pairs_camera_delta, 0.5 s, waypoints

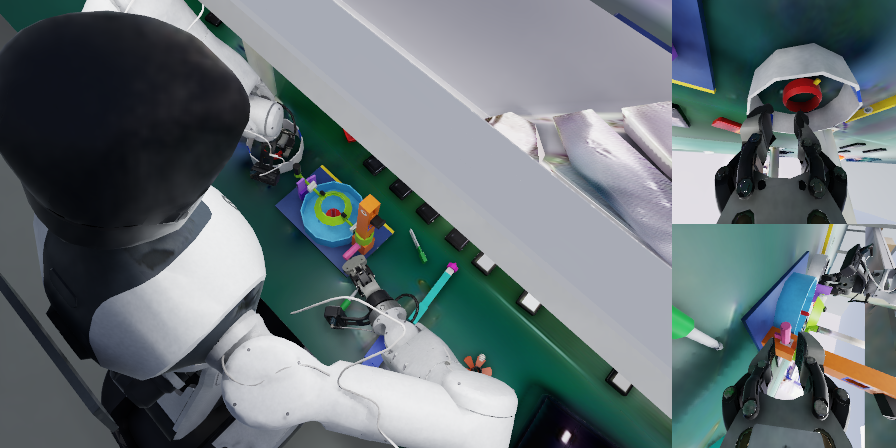R 43 99 1101, -43 -62 66, -30 -59 -75, 29. L -149 -213 1220, 8 10 99, -95 -29 11, 27. Camera 1131, 0 -35 -94

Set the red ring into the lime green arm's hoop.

R: position x=+0 y=+0 z=+0 grip=+1 | L: position x=+2 y=+6 z=+41 grip=-1
